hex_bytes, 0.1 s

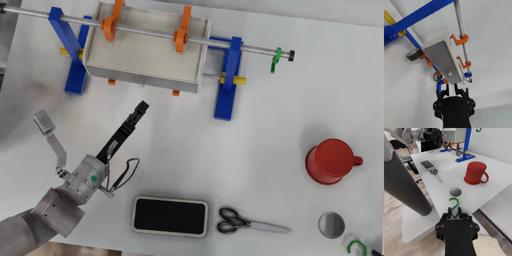R 381 1067 -6, -67 50 54, 63 0 78, 24. L -104 955 293, 56 10 82, 31 -95 -10, 19. Camera 1100, 0 97 26, 100 0 0

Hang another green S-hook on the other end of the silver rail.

8727F481A800800800FFF7BE8137FB7F5813991B83
